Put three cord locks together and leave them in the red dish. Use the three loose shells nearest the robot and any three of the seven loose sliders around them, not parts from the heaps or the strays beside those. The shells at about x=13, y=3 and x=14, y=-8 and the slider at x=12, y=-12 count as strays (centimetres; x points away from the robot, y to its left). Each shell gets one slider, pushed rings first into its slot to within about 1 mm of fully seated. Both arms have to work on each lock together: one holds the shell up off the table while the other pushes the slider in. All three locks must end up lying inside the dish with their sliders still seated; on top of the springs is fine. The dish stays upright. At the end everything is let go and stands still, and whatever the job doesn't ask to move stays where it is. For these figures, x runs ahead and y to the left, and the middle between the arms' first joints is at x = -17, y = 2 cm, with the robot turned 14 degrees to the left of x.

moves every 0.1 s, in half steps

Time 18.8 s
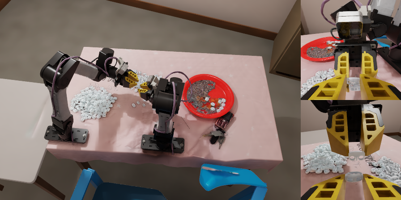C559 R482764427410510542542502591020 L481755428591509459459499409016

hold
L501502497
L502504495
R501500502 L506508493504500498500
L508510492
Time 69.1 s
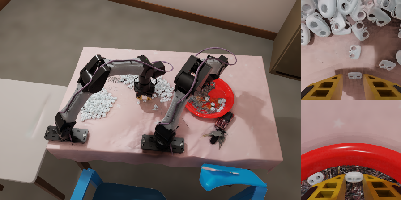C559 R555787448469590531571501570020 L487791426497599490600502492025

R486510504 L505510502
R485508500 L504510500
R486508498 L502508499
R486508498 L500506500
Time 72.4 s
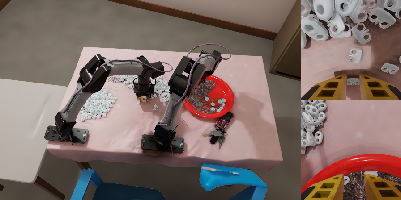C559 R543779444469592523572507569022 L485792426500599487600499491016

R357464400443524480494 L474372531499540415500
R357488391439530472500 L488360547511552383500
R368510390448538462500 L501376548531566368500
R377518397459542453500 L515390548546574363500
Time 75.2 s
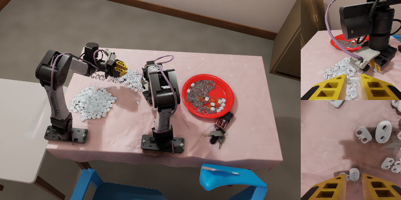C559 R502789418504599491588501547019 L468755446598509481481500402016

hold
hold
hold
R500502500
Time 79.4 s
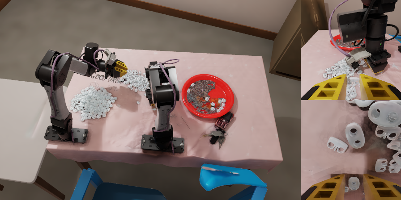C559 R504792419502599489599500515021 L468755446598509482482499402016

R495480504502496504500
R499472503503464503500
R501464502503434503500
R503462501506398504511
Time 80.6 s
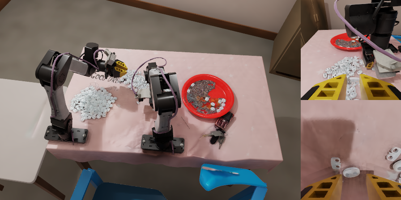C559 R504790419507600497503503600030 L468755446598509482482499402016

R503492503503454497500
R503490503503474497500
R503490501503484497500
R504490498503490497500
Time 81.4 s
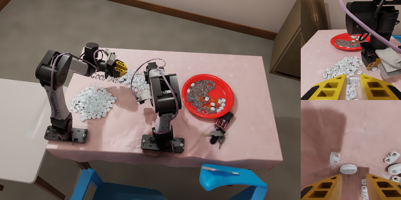C559 R504789420508600500487501599030 L468755446598509482482499402016

R500498496
hold
hold
hold
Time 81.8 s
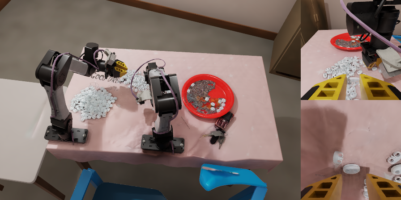C559 R504789419509600499486502599030 L468755446598509482482499402016

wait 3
R499500503
R499504503
R499510498
R500516496
R500518496
R501520493
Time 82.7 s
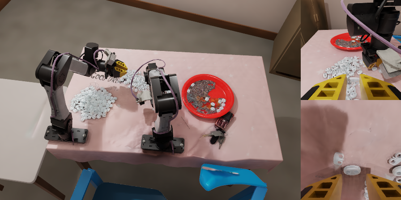C559 R504789419509600499486502599030 L468755446598509482482499402016

R500516496
R500514496
R500512496
R500512496
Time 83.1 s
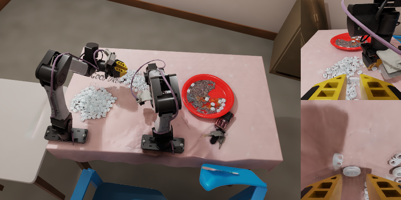C559 R504790419509600500486501599030 L468755446598509482482499402016

R500512496
R500512496
R500510496
R500508496
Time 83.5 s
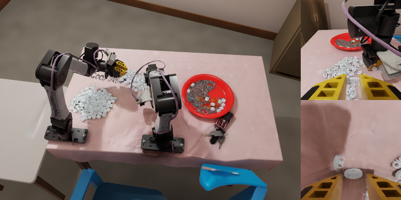C559 R504791418509600500486501599030 L468755446598509482482499402016

R499504498
hold
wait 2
R500502500
R500504500
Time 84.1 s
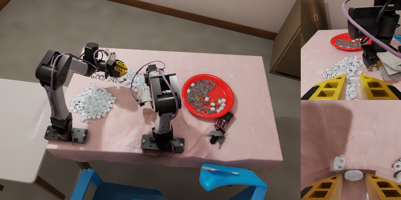C559 R504791418509600500486502599030 L468755446598509482482499402016

R500508500
R500510500
R500508500
R500504500
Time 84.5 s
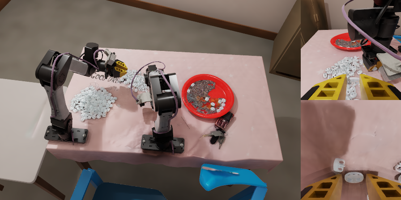C559 R504792418509600499486502599030 L468755446598509482482499402016

R500504500
R500504500
R500504500502500499484
R500504500502500499484
R501504497499500498491
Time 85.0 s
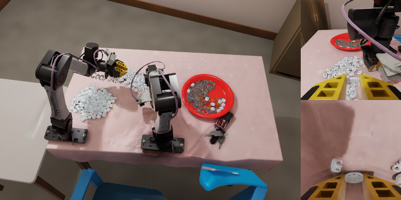C559 R504792419509600500486501599020 L468755446598509482482499402016

R502504495497500499494
R502504495498500501494
R502504495498500501494
R502504495498500501504
R502504495
R502500495
R500496496
R500476496
R500456496500502504500
R491428500510520526500
R481402511522536549500
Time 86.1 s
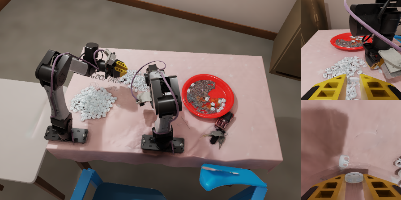C559 R504788417504600501490499600020 L468755446598509482482499402016

R470398520532554578500
R457408521535560598500
R441422520535556618500
R429432518535548629500 L499500498
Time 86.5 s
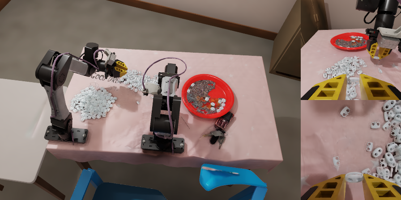C559 R503778418466591523529487595020 L468755446598509482482499402016

R420428531540532638500 L515500476500510500500
R417414544548522643500 L530500454500518500500
R413406554553504638500 L554500415500532500500
R412400557554490631500 L573498384500544500500
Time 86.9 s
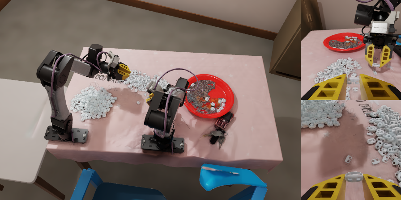C559 R491776420424550542550504587020 L473756439596510473473499404016

R429404558550484598500 L566496398500538500500
R443406554547482567500 L549494428499526498500
R459412547543484542500 L527490466501512497500
R470424535536486528500 L515490489
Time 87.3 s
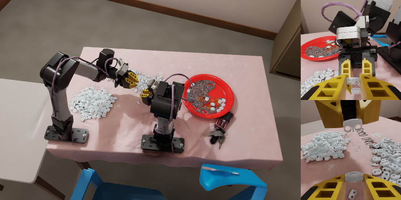C559 R484772424412520544547511588020 L481756427591510459459499409016

R481434526531488517500 L508494494
R490438522528492509500 L505498498
R500446520526494504500 L504500498
R500460511521494502500 L503500497
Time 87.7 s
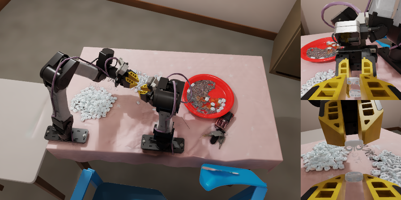C559 R482767427411512544545507589020 L482755427591509459459500409016

R499472507515494500500 L503502497
R498476505513494501500 L503502497
R501480506511496500500 L503502497
R501482506510498498500 L501502497
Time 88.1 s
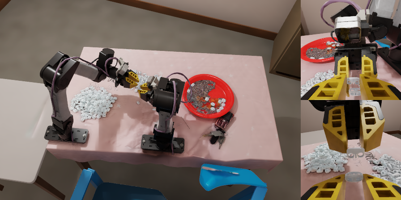C559 R482765427410510542543505590020 L482755427591509459459500409016

R501488506506498499500
R502494504
R501502502
R501506502
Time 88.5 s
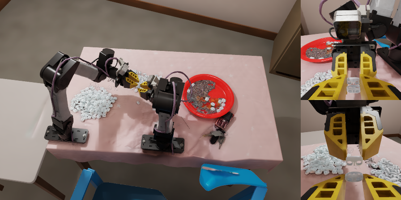C559 R482763427409509541542501591020 L482755426591509459459500409016

R501506502
R501504502
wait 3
L502504499
L502506499
L504512498
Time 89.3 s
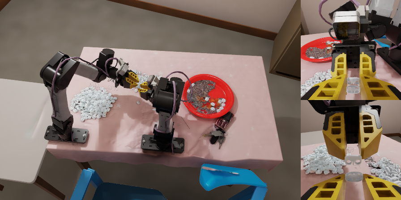C559 R482764427409509541542502591020 L482755426591509459459500409016

L504514498
L504514498
L504514500
L503512501
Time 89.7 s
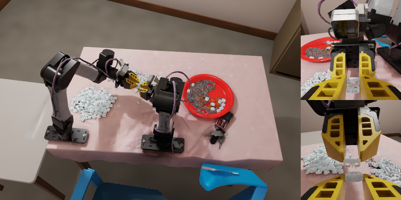C559 R482764427409509541542502591020 L482756426591509459459500409016

L503510501
L503510501
L503510501
L503508501
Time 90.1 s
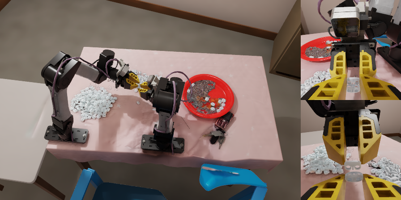C559 R482764427409509541542502591020 L482756426591509459459500409016

L502504499
hold
hold
hold
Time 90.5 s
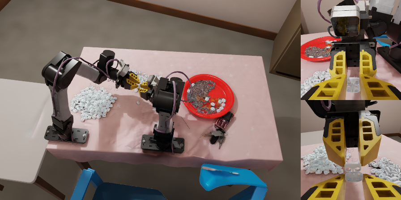C559 R482764427409509541542502591020 L482757426591509459459500409016

hold
L500502500
L500504500502500499500
L500508500504500498500
L500512500505500498500
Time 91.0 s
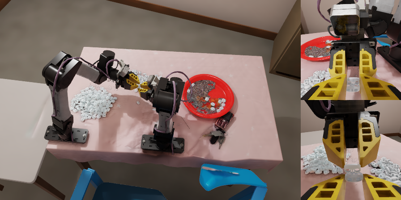C559 R482764428409509542542502591020 L482758426591509459459500409016

L500516500505500498500
L501520502505500498500
L501520502
L500522500
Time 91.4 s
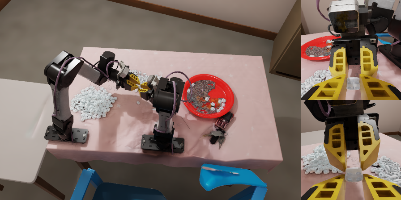C559 R482764428410510542543503590020 L483759426591509460459503409016

R500496500 L499516498
R499494498 L499510498
R499494498 L498502496
R499494498 L498496496
R499494498 L498496496
R499494498 L498498496
R499494498 L498498496
R499494498 L498498496
R500496500 L499496498
R500496500 L498498496
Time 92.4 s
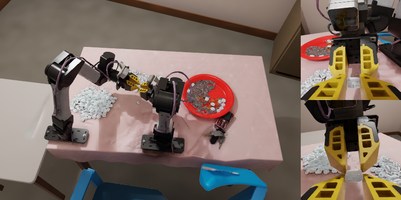C559 R482764428410509542542503590020 L483760426591509460459503409016

R500496500 L499496498
hold
hold
hold
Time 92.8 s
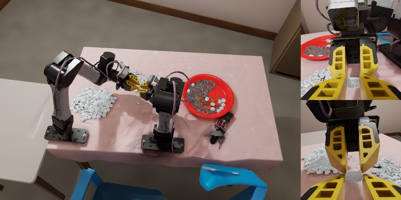C559 R482764427409509541541503591020 L482760426591509459459502409016

hold
hold
L501498502500500500515
L500498500500500500515
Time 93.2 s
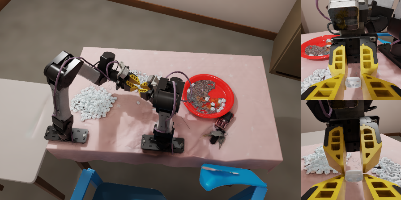C559 R482764427409509541541502591020 L482760426591510460459502409025

L500496500501500497510
L500494500
L502484499
L502478499
